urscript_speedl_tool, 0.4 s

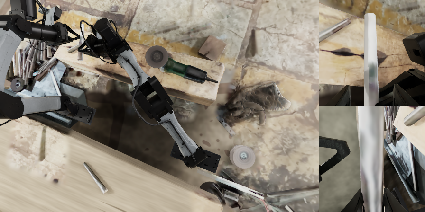R -412 736 335, -97 26 -1, 26 96 -3, 21. L -437 700 375, 39 88 26, 91 -41 1, 44. Camera 872, -10 99 12, 99 10 0

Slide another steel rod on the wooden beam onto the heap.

speedl(in_tool([0.000, 0.000, 0.000, 0.00, 0.00, 0.00]), a=5) # right
rq_move(255) # right
speedl(in_tool([-0.006, -0.007, 0.052, 0.00, 0.00, -0.01]), a=5) # left
rq_move(141) # left
